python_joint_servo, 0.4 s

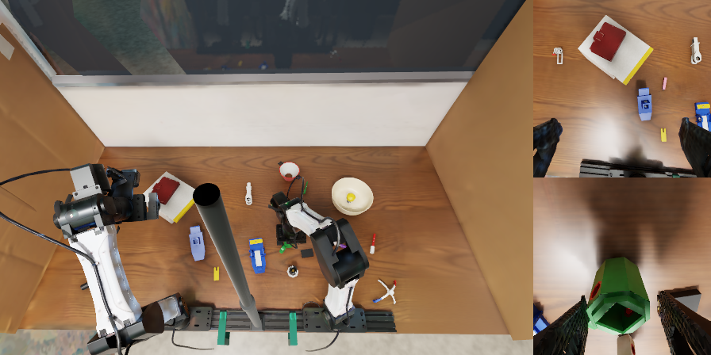R joints 27 104 62 -52 0 25, 262 -118 42, -6 -4 -100, 5 -100 4, 61. L joints 22 74 103 -89 10 16, 244 322 366, 52 4 -86, 8 -100 1, 97. Camera -91 -44 1017, 55 2 -83, 1 -100 -1
right.servo_j([0.471, 1.815, 1.088, -0.902, 0.004, 0.430])
right.gripper.move(0.061)
left.servo_j([0.390, 1.290, 1.800, -1.557, 0.172, 0.278])
left.gripper.move(0.097)

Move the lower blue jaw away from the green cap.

right.servo_j([0.590, 1.748, 1.326, -1.112, -0.019, 0.508])
right.gripper.move(0.080)
